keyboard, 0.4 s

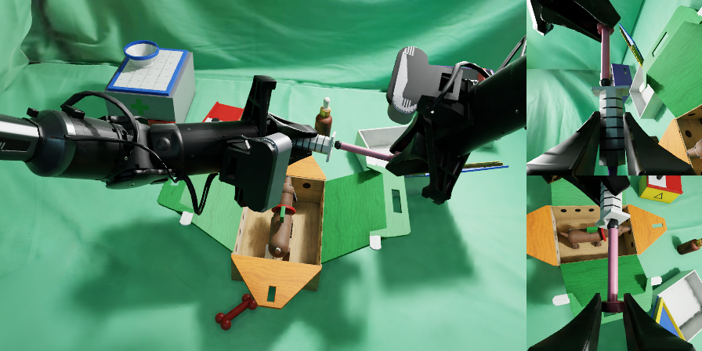R 176 355 410, -41 84 37, 31 -25 92, 18. L 61 362 443, 88 23 42, -13 96 -26, 20. Camera 575, 2 69 72, 100 -4 0

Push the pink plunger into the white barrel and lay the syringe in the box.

R> a10 r1 w4 x18 L> x20
